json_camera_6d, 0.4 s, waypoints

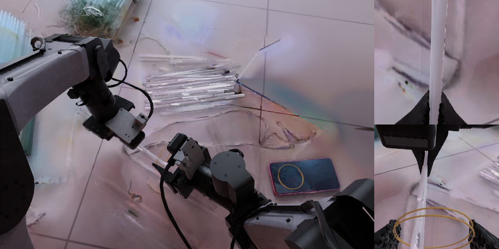R -49 71 546, -77 -35 53, 58 -73 37, 61. L -157 31 592, 17 61 77, -57 70 -43, 7. Camera 581, 2 -42 -91
{"right": {"position": [-0.049, 0.071, 0.546], "rotation": [-0.259, -0.590, -0.764, 0.580, -0.728, 0.365], "gripper": 0.061}, "left": {"position": [-0.157, 0.031, 0.592], "rotation": [0.802, 0.372, -0.468, -0.574, 0.696, -0.432], "gripper": 0.007}}

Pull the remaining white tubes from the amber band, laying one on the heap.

{"right": {"position": [-0.043, 0.074, 0.543], "rotation": [-0.272, -0.594, -0.757, 0.581, -0.729, 0.363], "gripper": 0.054}, "left": {"position": [-0.165, 0.024, 0.591], "rotation": [0.814, 0.363, -0.453, -0.555, 0.717, -0.423], "gripper": 0.007}}
